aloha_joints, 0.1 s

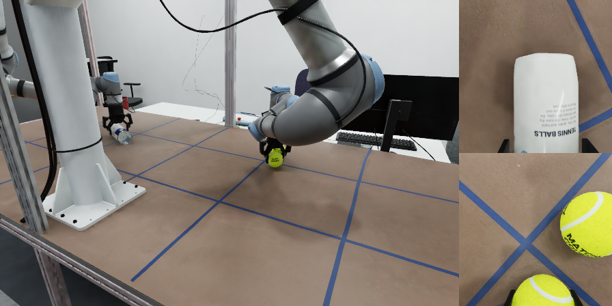R joints 55 -71 81 -70 126 4, 569 -462 26, 0 0 -100, 66 -75 0, 68. L joints -46 -104 -94 -108 -120 -119, 489 409 33, 0 1 -100, 90 -44 0, 88. Camera -507 -817 520, 81 44 -38, 48 -88 1
[-0.804, -1.812, -1.641, -1.892, -2.102, -2.077, 1.00, 0.957, -1.243, 1.421, -1.229, 2.200, 0.071, 0.77]

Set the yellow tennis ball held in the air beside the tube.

[-0.839, -1.801, -1.719, -1.814, -2.130, -2.048, 1.00, 0.976, -1.251, 1.497, -1.250, 2.255, 0.089, 0.32]
